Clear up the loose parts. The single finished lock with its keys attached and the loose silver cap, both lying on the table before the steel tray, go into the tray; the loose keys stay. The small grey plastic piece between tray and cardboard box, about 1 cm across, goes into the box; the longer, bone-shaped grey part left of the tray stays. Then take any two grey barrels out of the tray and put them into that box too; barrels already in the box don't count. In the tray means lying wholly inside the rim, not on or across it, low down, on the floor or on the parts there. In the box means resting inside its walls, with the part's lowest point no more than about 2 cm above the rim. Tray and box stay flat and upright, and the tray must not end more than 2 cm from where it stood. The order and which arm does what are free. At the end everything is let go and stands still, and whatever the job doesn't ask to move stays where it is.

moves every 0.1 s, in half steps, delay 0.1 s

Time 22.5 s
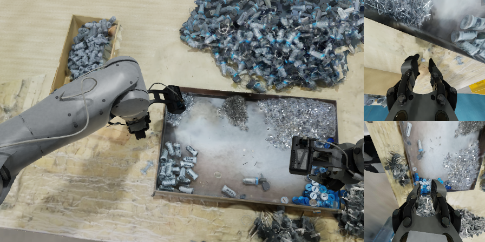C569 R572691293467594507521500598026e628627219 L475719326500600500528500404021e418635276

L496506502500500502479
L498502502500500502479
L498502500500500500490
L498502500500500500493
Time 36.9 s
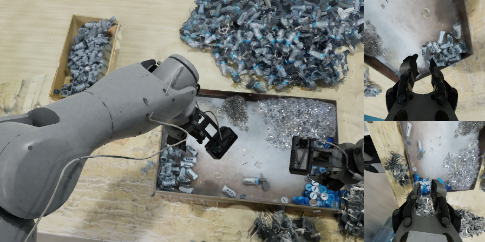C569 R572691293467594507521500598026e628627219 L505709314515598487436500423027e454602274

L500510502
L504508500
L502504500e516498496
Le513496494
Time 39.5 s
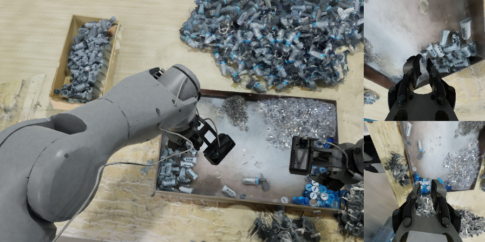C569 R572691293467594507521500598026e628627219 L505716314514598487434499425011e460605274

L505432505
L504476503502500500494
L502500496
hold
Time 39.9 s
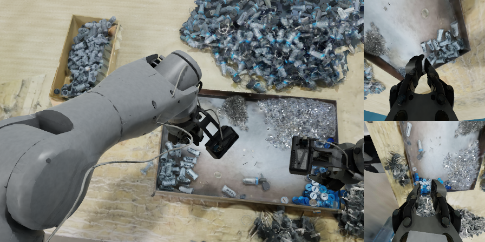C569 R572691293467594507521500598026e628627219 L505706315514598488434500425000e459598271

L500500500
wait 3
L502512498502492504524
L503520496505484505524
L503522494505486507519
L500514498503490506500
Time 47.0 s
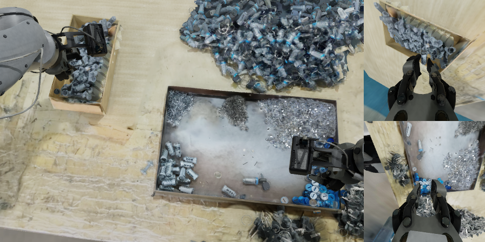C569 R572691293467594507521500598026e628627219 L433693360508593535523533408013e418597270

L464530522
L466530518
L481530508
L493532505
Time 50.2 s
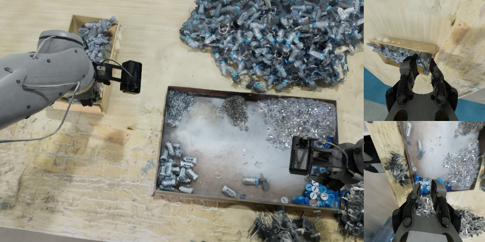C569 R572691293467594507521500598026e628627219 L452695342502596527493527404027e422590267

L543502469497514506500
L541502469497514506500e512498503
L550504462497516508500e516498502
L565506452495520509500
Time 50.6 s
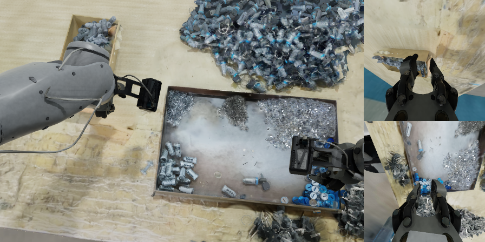C569 R572691293467594507521500598026e628626219 L461696335499597524481524405027e426588267

L544506466495514507500
L543504469497514506500
L550504462497518508500
L563506452495522509500
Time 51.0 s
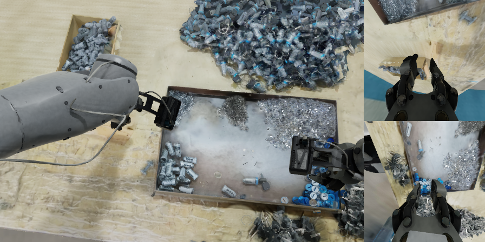C569 R572691293467594507521500598026e628626219 L470697328496598522469519407027e431587268

L543504469497514506500
L543504469495514507500
L550504460495518509500e531506504
L563506454495520509500e537506504
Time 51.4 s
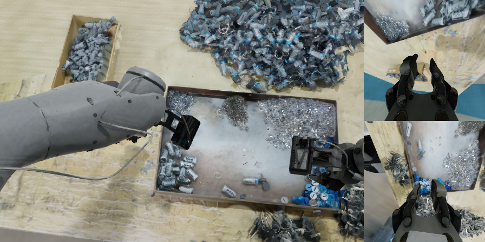C569 R572691293467594507521500598026e628626219 L479698320493598519458514410027e438587268

L542506467497514506500
L544506466497514506500
L550506460495516509500
L562506450493520509500
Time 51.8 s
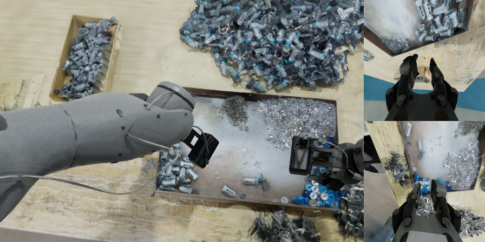C569 R572691293467594507521500598026e628626219 L490699311489598517446508416027e446587268

L541504469497514506500
L543508469497514504500
L550512462495516507500
L561514452495518509500
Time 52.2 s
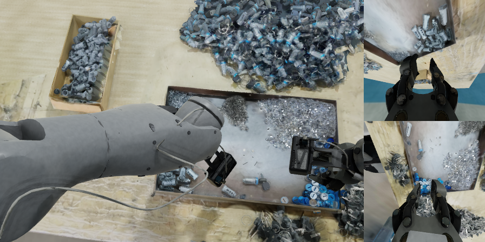C569 R572691293467594507521500598026e628626219 L498700306486598515439503421027e453588267

L541508469499512506500
L530516478e517520506
L526524481e511526511
L527528477
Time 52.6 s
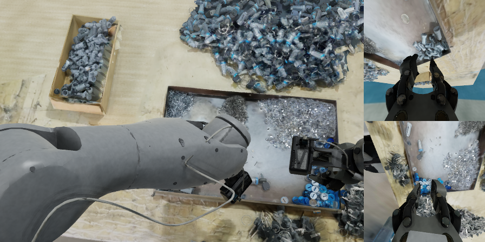C569 R572691293467594507521500598026e628626219 L505703300483597516433500425027e460591267

L522522481
L517516488
L511516491
L507514495e495520513
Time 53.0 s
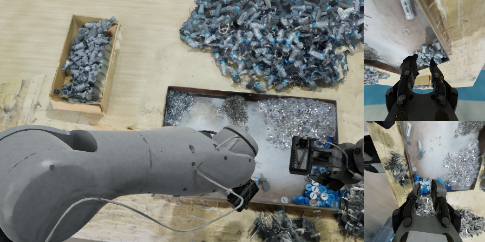C569 R572691293467594507521500598026e628626219 L509707297483597515433500425027e463594268

L504514498e492522515
L506516497
L504514498
L504514498
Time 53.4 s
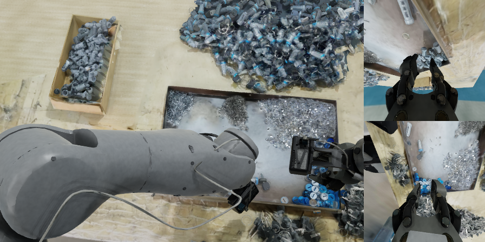C569 R572691293467594507521500598026e628626219 L509709296483597515433500425027e462597270

L504510500
L502506500e495512507
Le493508507
hold
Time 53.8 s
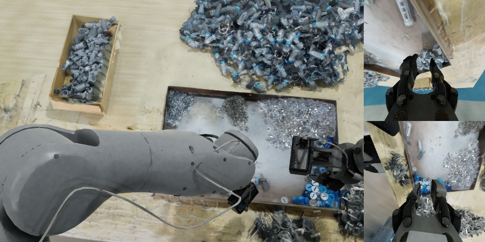C569 R572691293467594507521500598026e628626219 L509711296483597515433500425027e462599271

hold
hold
hold
L502514500498500500490
L504528502500500500490
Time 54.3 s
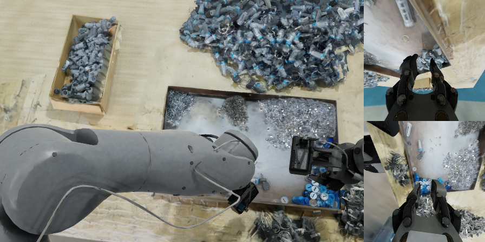C569 R572691293467594507521500598026e628626219 L509711296484598515433500426025e462600271

L502536500500500500493
L500536498e496536515
L498528500e492532513
L500520498
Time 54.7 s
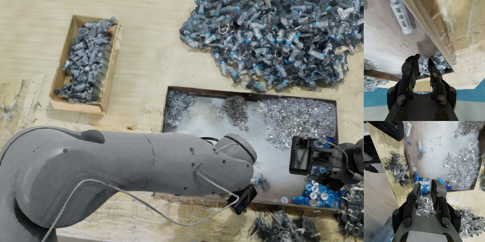C569 R572691293467594507521500598026e628626219 L510717297483597515433500426018e463604273

L500510500500500498483
L500504500500500500483
L500500500500498500488
L500500500500500500489
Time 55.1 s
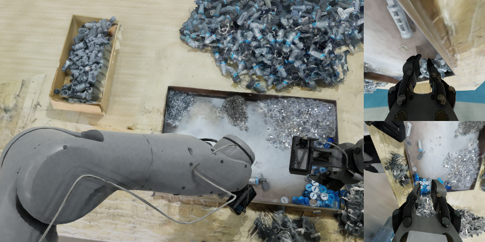C569 R572691293467594507521500598026e628626219 L510719297484598515433500426012e462607274

L500502500500500500489
L500488500
L500474498
L500434502
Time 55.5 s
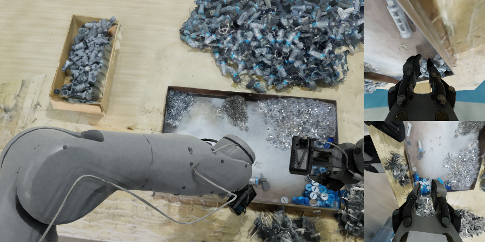C569 R572691293467594507521500598026e628626219 L510718296484598514433500426012e462605273

L500406502
L503432508e475468495
L503476506e484496502
hold
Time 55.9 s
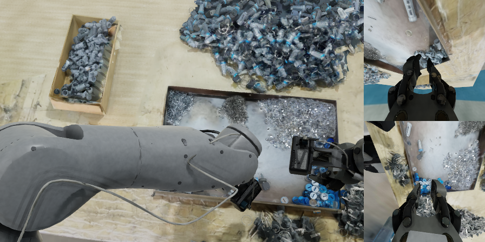C569 R572691293467594507521500598026e628626219 L510705297484598515433500425012e458598272

hold
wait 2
L476496517502492496490
L452492534505484491490
L452492536505484493490
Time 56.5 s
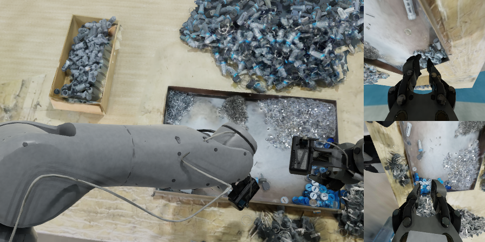C569 R572691293467594507521500598026e628626219 L506705300486598515437503422012e454598273

L453492532503484494490
L448492536505482491490
L435490546507478489490
L457494529503486494490e448502502
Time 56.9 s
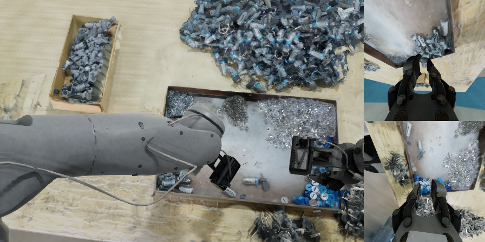C569 R572691293467594507521500598026e628626219 L497704306490598517446509416012e444597273

L457492529503486494490e450506502
L452492534505482489490
L439492544505478489490
L457494529503486494490
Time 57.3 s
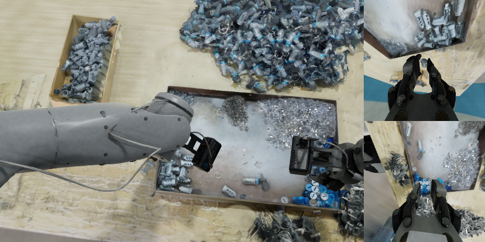C569 R572691293467594507521500598026e628626219 L488702312494598519457514411012e433597273

L457494529505486493490
L450492536505482491490
L435490546505478491490
L457492531505486493490e457510493
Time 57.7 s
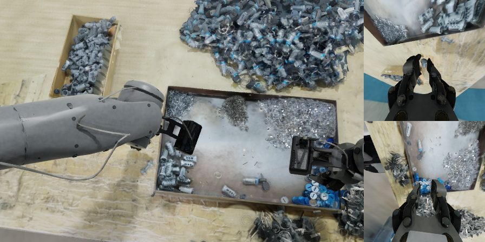C569 R572691293467594507521500598026e628626219 L478701319497598521468519407012e424597271

L457492531505486493490e457514491
L452492534505482489490
L439492546505478489490
L457494531503484494490
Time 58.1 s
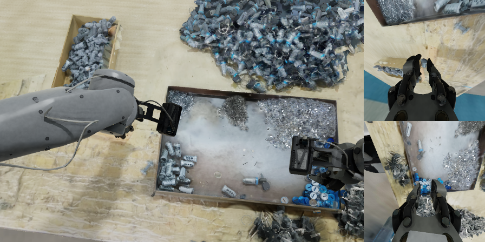C569 R572691293467594507521500598026e628626219 L469699326500597524480524405012e415599269

L457494531503486494490
L448492536505482491490
L433490546507478489490
L457494529505486493490
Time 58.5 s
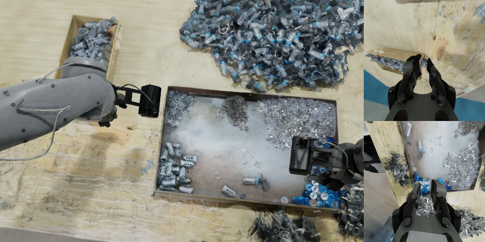C569 R572691293467594507521500598026e628626219 L459698333503596527493527404012e408601267

L455494530503484494490
L448492536505482491490e468520488
L435490546507478489490e462524486
L459496529503486492490
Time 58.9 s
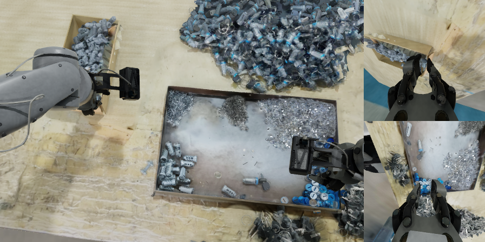C569 R572691293467594507521500598026e628626219 L449696340505595531506531405012e403603265

L459494529503486494490
L450492536505482491490
L437490544507478489490
L457496529503486494490
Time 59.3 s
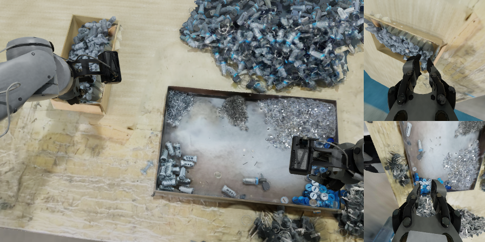C569 R572691293467594507521500598026e628626219 L440695347507594535518533407012e399606263

L459508527500494498490
L452518534
L457514529
L477522513e497522504
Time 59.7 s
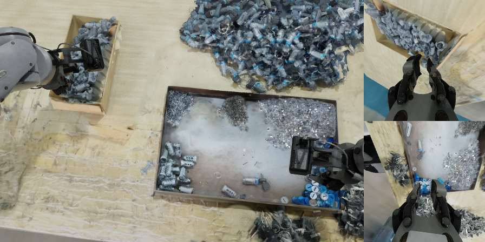C569 R572691293467594507521500598026e628626219 L430697354507593536523533409012e398609263

L495532505e497524504
L496528500500498498516
L496512500500498500516
L498496502502500500513
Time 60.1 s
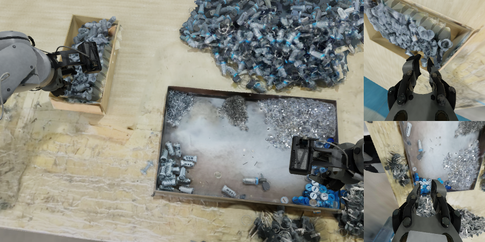C569 R572691293467594507521500598026e628626219 L429701354507593536523533409019e398612264

L500490500
L500456496
L497424494
L492406487502498498534
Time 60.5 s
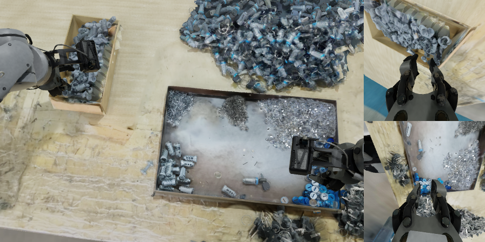C569 R572691293467594507521500598026e628626219 L429694353507593535523533408026e396609262

L487408473502498498534
L482424468502500500522
L484438468502500500505
L492468481
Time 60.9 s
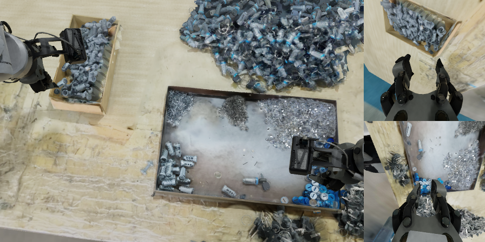C569 R572691293467594507521500598026e628626219 L426680348507593536523533409059e391604256

L497488494e491506493
Le496510498
hold
hold
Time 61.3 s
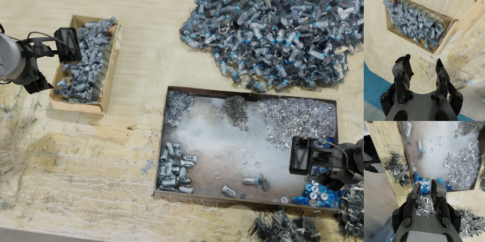C569 R572691293467594507521500598026e628626219 L426677346507593536524534409059e389604253

hold
hold
hold
hold
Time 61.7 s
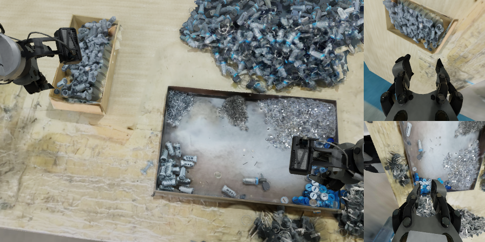C569 R572691293467594507521500598026e628626219 L426677346507593536524534409059e389604253

hold
hold
hold
hold
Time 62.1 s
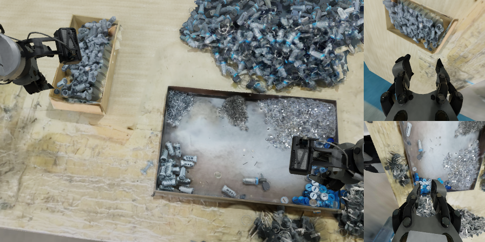C569 R572691293467594507521500598026e628626219 L426677346507593536524534409059e389604253

hold
hold
hold
hold
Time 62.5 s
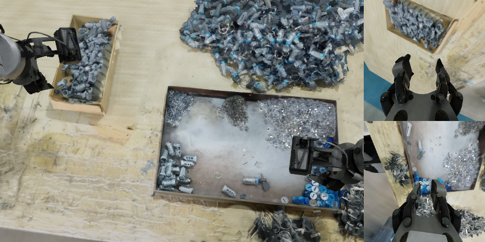C569 R572691293467594507521500598026e628626219 L426677346507593536524534409059e389604253

done
